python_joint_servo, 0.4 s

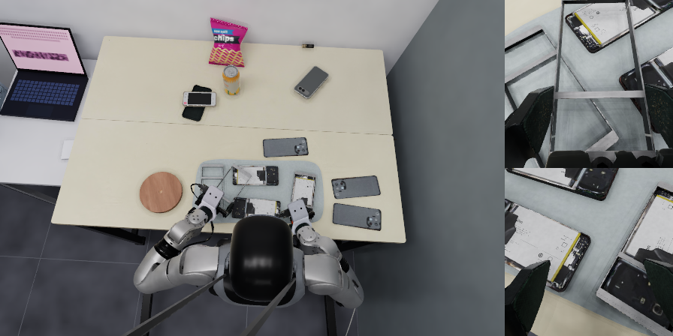R joints 10 -34 13 -58 51 64 -29, 191 -89 43, 66 35 -66, 45 -89 -2, 82. L joints 11 53 -4 -48 -51 48 8, 219 132 45, 67 -37 -65, -48 -88 0, 76. Camera -22 26 1009, 34 1 -94, 7 -100 1
right.servo_j([0.181, -0.598, 0.226, -1.013, 0.896, 1.116, -0.502])
right.gripper.move(0.082)
left.servo_j([0.201, 0.920, -0.078, -0.831, -0.890, 0.839, 0.148])
left.gripper.move(0.076)

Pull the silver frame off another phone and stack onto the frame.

right.servo_j([0.161, -0.451, 0.178, -0.973, 1.003, 1.127, -0.811])
left.servo_j([0.234, 0.713, -0.001, -0.896, -1.045, 0.963, 0.544])
left.gripper.move(0.061)
